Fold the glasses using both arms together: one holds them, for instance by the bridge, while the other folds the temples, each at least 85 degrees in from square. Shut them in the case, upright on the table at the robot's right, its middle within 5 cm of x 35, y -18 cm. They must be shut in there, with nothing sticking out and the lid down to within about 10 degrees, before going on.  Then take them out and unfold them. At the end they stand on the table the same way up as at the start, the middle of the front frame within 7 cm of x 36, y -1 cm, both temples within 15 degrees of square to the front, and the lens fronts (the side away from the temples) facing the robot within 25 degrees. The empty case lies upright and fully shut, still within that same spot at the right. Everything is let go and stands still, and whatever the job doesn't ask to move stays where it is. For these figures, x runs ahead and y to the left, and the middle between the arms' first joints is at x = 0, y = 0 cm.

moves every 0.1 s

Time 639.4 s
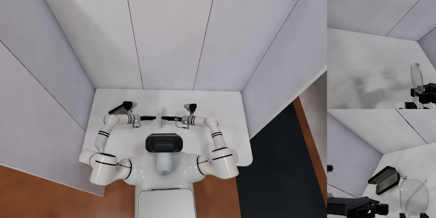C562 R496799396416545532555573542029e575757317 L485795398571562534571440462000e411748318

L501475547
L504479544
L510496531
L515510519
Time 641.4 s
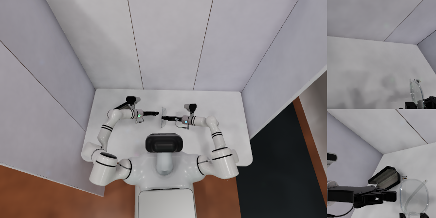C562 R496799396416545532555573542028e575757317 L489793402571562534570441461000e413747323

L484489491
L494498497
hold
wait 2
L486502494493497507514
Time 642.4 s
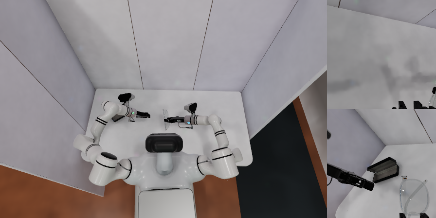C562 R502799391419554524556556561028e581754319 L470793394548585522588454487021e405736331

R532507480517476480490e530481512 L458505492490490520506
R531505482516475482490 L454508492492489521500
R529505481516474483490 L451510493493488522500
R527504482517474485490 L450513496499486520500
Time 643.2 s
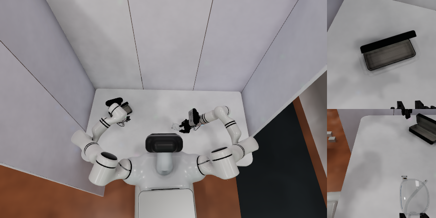C562 R525803376439580502498496600028e596741326 L430804391489595529595501533025e403735330

R525506485515471489490 L458525504514482508500
R524506486515470490490 L461526506515484506500
R524506487514471490490 L462527507515485506500
R523507486513470490490 L472535512510491504500
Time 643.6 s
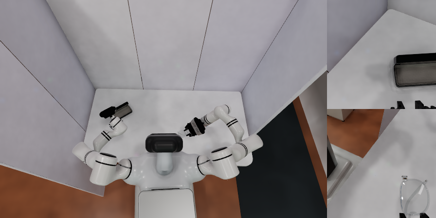C562 R534806370452588496453478585028e600736327 L413816395472586543584501554025e403743319

R523506486513470490490 L481542516504497501500
R521506488513470491490 L492525511e499497506
R521507488513469491490e505497496 L500507503e494491509
R521508488512469491490e505497496 L501498503
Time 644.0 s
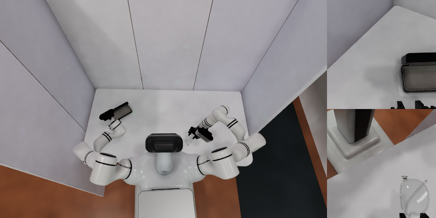C562 R542808365465594495417472548028e602733327 L410824397471585544583500556025e403743319

R521508487511469491490 L500499502
R520507488511469491490
R519507490511470491490 Le495491509
R518508491510470490490 Le494489510
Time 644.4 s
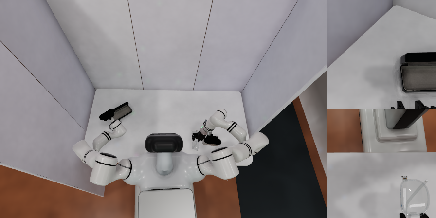C562 R550811360480598498402480500028e605731326 L410824398471585544583499556025e402742320

R518508491509469490490 L499498501
R517507491509468490490
R517507492508469489490
R516509492507469487490 Le495490509
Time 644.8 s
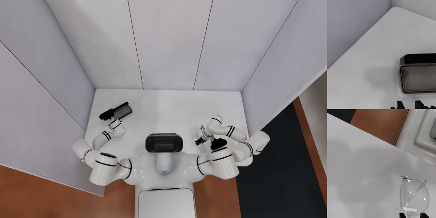C562 R557815356495600504412497453028e606729326 L410824398471585544583500556025e402741321

R515508494508468487490 Le494488510
R513508494506468487490 L499499502
R513508494505469486490e492507506
R507504498503482492490e494507503
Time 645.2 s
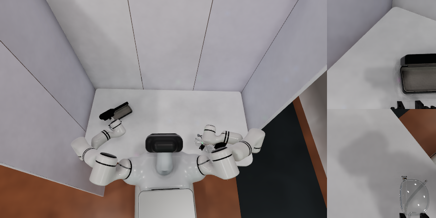C562 R562818353509599513441516421028e604729328 L410824398471585544583500555025e400738322

R501501499501496498490
hold
hold
hold
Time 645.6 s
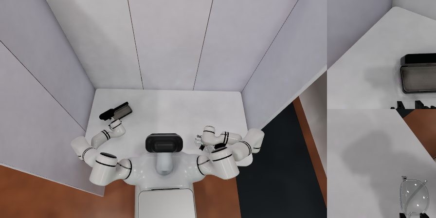C562 R562818353510598514443517420028e604730328 L410824398471585544583500555026e400738323

hold
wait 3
L494505511
L488509520500499500500
L491506518
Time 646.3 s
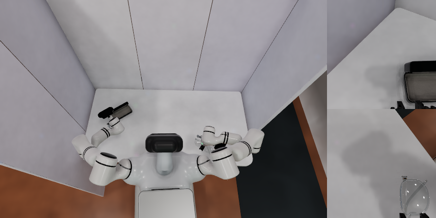C562 R562818353510598514443517420028e604730328 L406826402470585544583500556026e402737325

L496507514
L496509512
L496508511
L499505509e505497509
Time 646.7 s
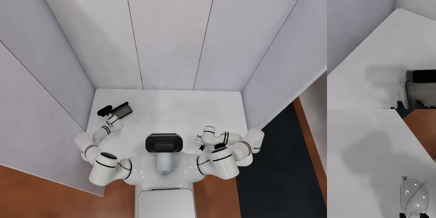C562 R562818353510598514443517420028e604730328 L404829407470585544583500556025e404737328

L500505506e504497508
L499505505
L498506503
L500506503
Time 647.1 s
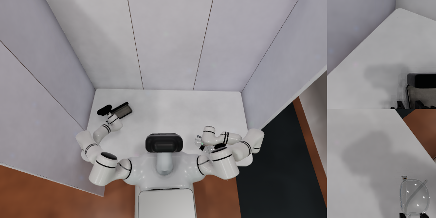C562 R562818353510598514443517420028e604730328 L402831409470585544583500557025e405737330

L500506503
L500506503
L502505502
L502502500500500500475
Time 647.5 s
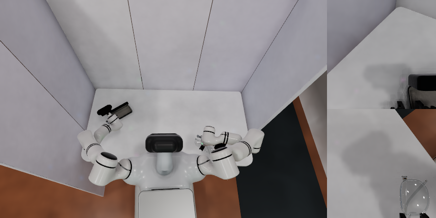C562 R562818353510598514443517420028e604730328 L402833410470585544582500557020e406737331

L502501500500500500475
L501501499499500500486
L501501499
hold
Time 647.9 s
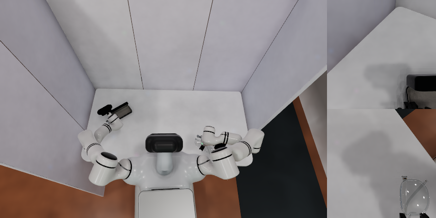C562 R562818353510598514443517420028e604730328 L402833410470585544582500557004e406737331

hold
hold
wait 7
L502489499
L504477499
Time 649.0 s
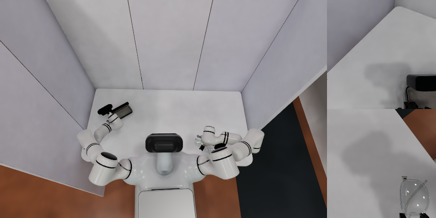C562 R562818353510598514443517420028e604730328 L404831410471585543583500556004e406736331

L514478499500505500497
L525485497499508500498
L530490495498509500498
L529489496498510500498
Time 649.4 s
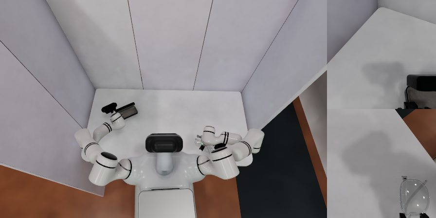C562 R562818353510598514443517420028e604730328 L414825408476587544588501547004e404734332

L531489497498510500498
L533490497499510500498
L520493499500506500498e503503499
L521495498499507500498e504505499
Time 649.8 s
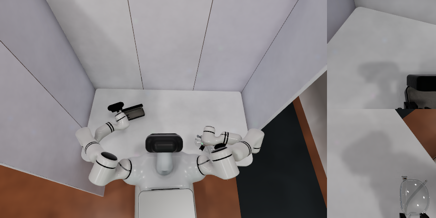C562 R562818353510598514443517420028e604730328 L425822407482588545594502535004e405734333

L527495496499509500498
L538494496499511498498
L522495499500506499498
L521496499500506500498
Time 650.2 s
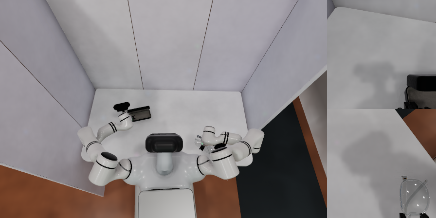C562 R562818353510598514443517420028e604730328 L436820405488588545597501524004e407734334

L528495496500509500498
L539494496500512499498
L521496498500507500498
L522497498500506500498
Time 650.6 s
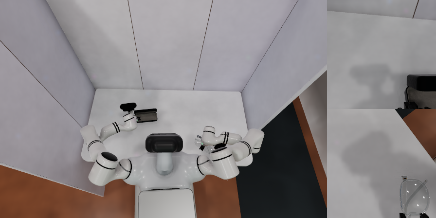C562 R562818353510598514443517420028e604730328 L447819403493589545599501513004e410735336

L529498497500509500498e511507502
L539498496500512499498e514508502
L522498498500506499498
L522498499501506499498
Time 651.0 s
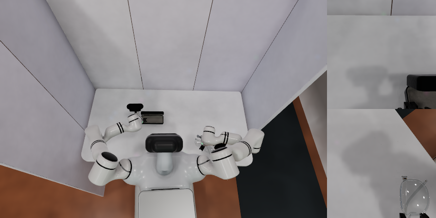C562 R562818353510598514443517420028e604730328 L459819402499589545600500500004e414736338

L530498498501509499498
L539498496501511499498
L523498498501507499498
L522500498501507500498
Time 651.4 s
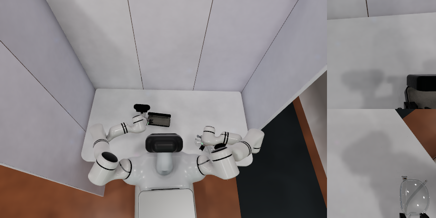C562 R562818353510598514443517420028e604730328 L470819400506589545599500488004e418737340

L528501497501509500498
L539501495501511499498
L523501498501506499498e511506499
L523501498501507499498e511507498
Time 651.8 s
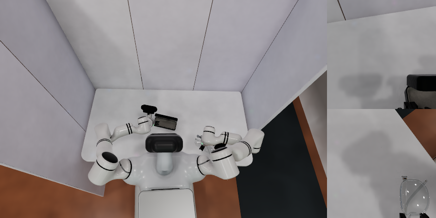C562 R562818353510598514443517420028e604730328 L482820399512589545597499476004e424738341

L529502498502509499498
L538502496502511498498
L524501498501507499498
L522502498501506500498
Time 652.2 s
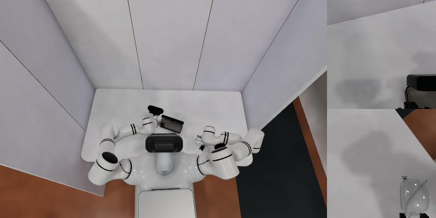C562 R562818353510598514443517420028e604730328 L492821398517588544594499465004e429740341

L529505497502509500498
L539505494503511498498
L523502498502506499498
L523503498502506499498
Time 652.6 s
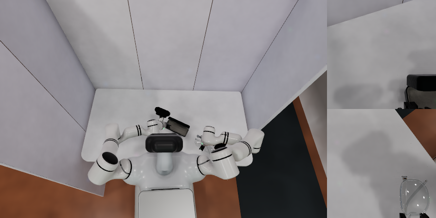C562 R562818353510598514443517420028e604730328 L504823396523587544589499455004e435740342

L528505498502508499498
L533505495502510499498e518494506
L524503497502507499498e514492507
L517505498502505499498
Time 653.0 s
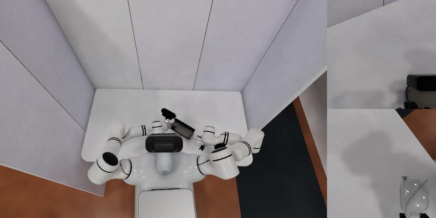C562 R562818353510598514443517420028e604730328 L514826395529585543584500445004e441739344

L514508499501504499498
L513508499501504500498
L508504499
L504504499
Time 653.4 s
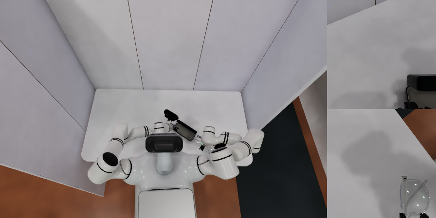C562 R562818353510598514443517420028e604730328 L518829394530585543582500442004e444739343

L501506501e503494505
L501506501e504493505
L501504503
L500503502
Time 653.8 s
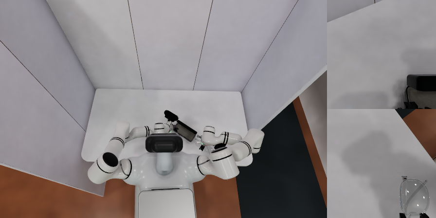C562 R562818353510598514443517420028e604730328 L518831394531585543581500442004e446738344

L500505501
L499506500
L500505500e503495504
L500503500500500500523e502495504
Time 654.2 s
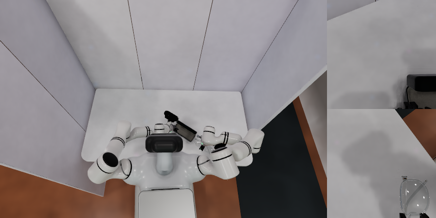C562 R562818353510598514443517420028e604730328 L518833394530585543582500442006e447738344

L500501500500500500523
L500500500500500500517
hold
hold
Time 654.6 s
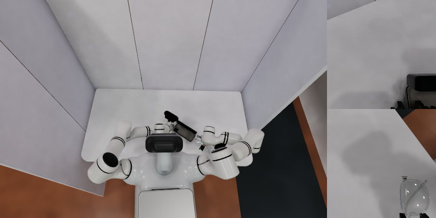C562 R562818353510598514443517420028e604730328 L518833394530585543582500442026e446737345

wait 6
L495488494
L490475487
R486501507 L492473491500502496475
R473503514 L496474496499503492475
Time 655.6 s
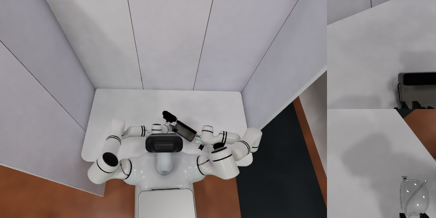C562 R559819355511598514443518420028e601732331 L517824390535584542580496440007e438735347

R466503517 L498475498499503491486
R467502517 L504477502498504490500
R466501517 L508478507498504490500
R466501516 L509477510498503490500
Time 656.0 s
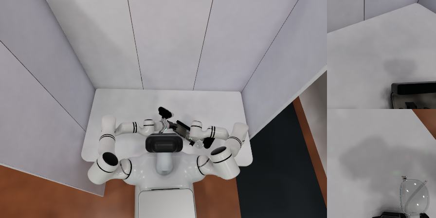C562 R546820362510598514443518420028e589736340 L519814391549579537575484435000e430730349

R467503516 L514484517499502494500
R467504517 L518492526
R469504516 L520495524
R473509518 L521502522
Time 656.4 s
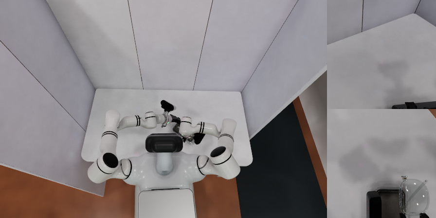C562 R534822369511598514443518420028e577738346 L525811401552577537573481435000e436725352

R477513520 L520509524
R481512517 L518509519e531505497
R489506512 L514513509e523512492
R498502509 L508518503
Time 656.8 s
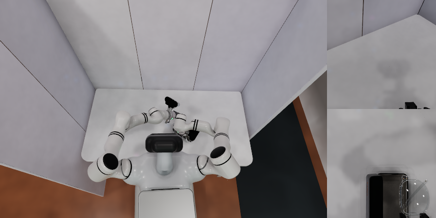C562 R529826375510598514443517420028e570738348 L531816408552577537573482434000e447726352

R502501507 L505517501
R504501508 L504508500
R504501510 L502503499
R503500507
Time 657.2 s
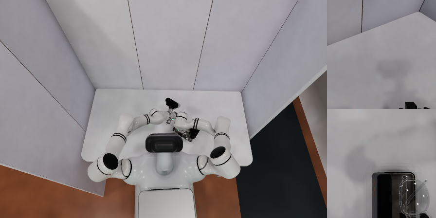C562 R530826378510598514443517420028e571738349 L532819408552577536573481434000e450729350

R503499506
R503499506
R504500507
R503500506
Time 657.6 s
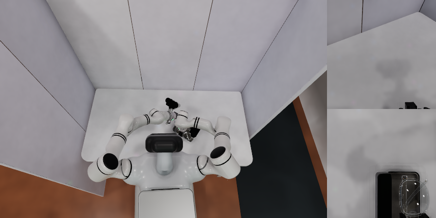C562 R531826379510598514443517419028e571737349 L532819408552577536573481435000e450729350

R504499506
R504499506
R503499505 Le502495503
R501499503 Le502495503
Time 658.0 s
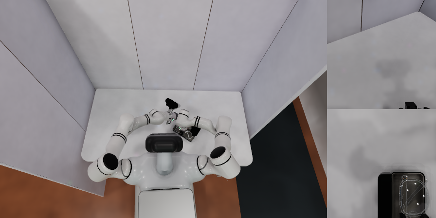C562 R533826381510598514443517419028e572737349 L532820408553577536573480435000e450729350

L500498502
hold
hold
hold
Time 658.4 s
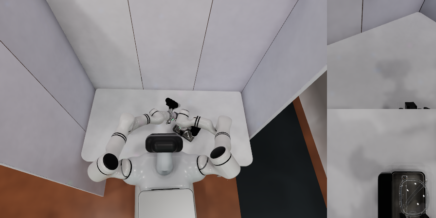C562 R532826381510598514443517420028e572736349 L532819408552577536573481435000e451728350

hold
hold
hold
R502502504
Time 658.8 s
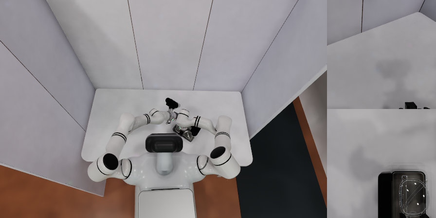C562 R533826382510598514443517420028e572736349 L532819408552577536573481435000e451728350

R504503507
R503506505
R500508501
R499508499
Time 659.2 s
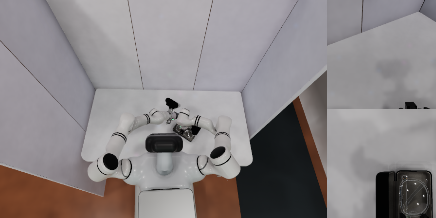C562 R533828384510598514443517420028e571737349 L532819408552577536573481435000e451728350

R499507499
R500507499
R500508498
R500507498
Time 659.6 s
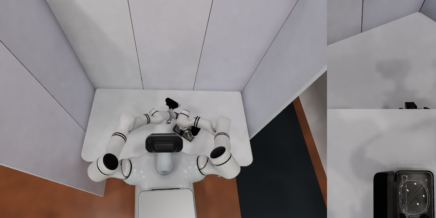C562 R533831384510598514443517420028e571737349 L532819408552577536573481435000e451728350

R500504499
R500503499
R500503498500500500514
R499502498
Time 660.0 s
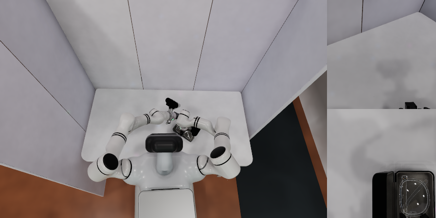C562 R533832383510598514443517420033e571738348 L532819408552577536573481435000e451728350

R499501498
R499501499500500500493
R500501499500500500491
R500500499500500500494
